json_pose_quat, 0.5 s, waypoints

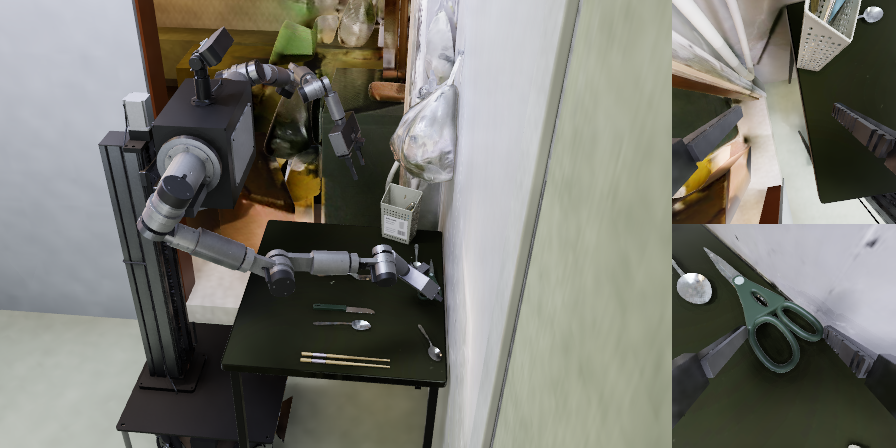R 607 -6 32, 45 45 -77, 71 -70 1, 77. L 367 409 194, 35 -5 -94, -17 -98 -1, 91. Camera 491 -1562 1322, -8 82 -56, 99 10 0
{"right": {"position": [0.607, -0.006, 0.032], "rotation": [0.128, -0.866, -0.364, -0.316], "gripper": 0.077}, "left": {"position": [0.367, 0.409, 0.194], "rotation": [0.008, 0.980, -0.087, 0.179], "gripper": 0.091}}

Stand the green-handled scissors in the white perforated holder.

{"right": {"position": [0.601, -0.003, 0.053], "rotation": [0.126, -0.867, -0.364, -0.318], "gripper": 0.036}, "left": {"gripper": 0.092}}
